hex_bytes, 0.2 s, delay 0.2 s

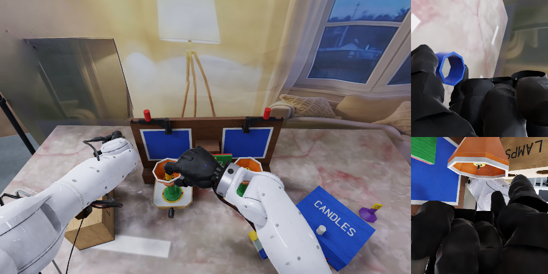R -88 494 348, -75 65 -13, 48 38 -79, 9, tips -8 -140 175, -8 -161 177, -18 -134 104, -4 -136 98, 14 -135 95. L -372 654 562, -50 87 -7, -14 0 99, 29, tips 10 132 195, 9 174 184, 1 131 108, 14 131 99, 30 132 94. Camera 723, 0 70 71, 100 0 0

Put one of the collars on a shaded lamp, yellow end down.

800800800800800800E2A80080080080080080080080080080080080080080080082A8007B57F47FA807FFF800800800800800800800800800800800800800800800
